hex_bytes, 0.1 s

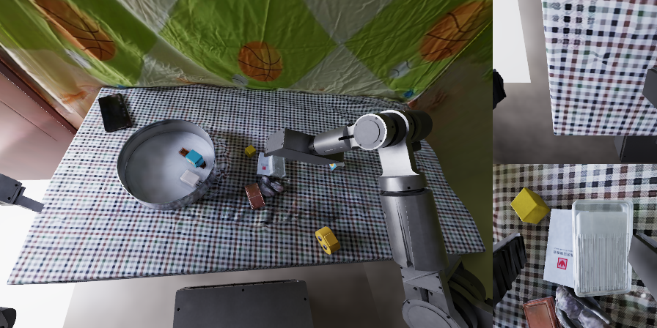R 133 505 298, -29 89 35, 95 31 -1, 68. L -492 476 119, -1 100 -2, 100 1 7, 96. Camera 580, 7 88 47, 100 -7 0

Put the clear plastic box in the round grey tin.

7FC8027FF8008008004D0800800800800800800005
